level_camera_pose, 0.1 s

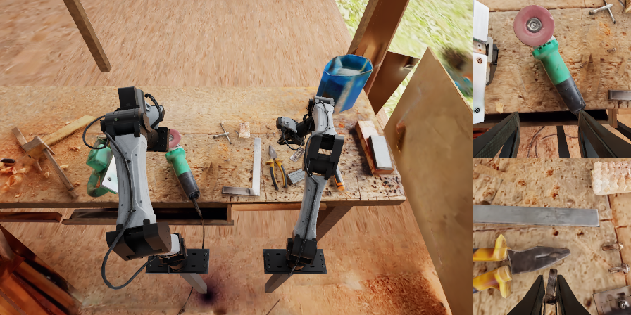R 195 842 645, -66 75 1, 2 0 100, 12. L -238 618 462, 0 89 45, 100 1 -1, 51. Camera 918, 0 83 56, 100 -1 0
R549711411434575501502500600012 L441654366500589545600501499051

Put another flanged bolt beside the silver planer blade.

R551718412433574504499494600000
